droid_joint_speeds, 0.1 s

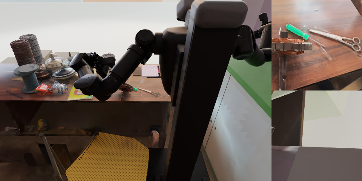R joints -47 -46 -12 -67 13 43 84, 593 -541 321, 70 42 -57, 50 -87 -3, 92. L joints 51 33 58 -114 0 -43 -79, 217 411 171, 39 -51 -77, -84 16 -52, 92. Camera -826 238 800, 82 3 -57, 4 -100 0

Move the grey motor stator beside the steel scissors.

[0.00, 0.00, 0.00, 0.00, 0.00, 0.00, 0.00, 0.00, -0.14, 0.31, -0.34, 0.46, 0.20, -0.22, 0.00, 0.35]
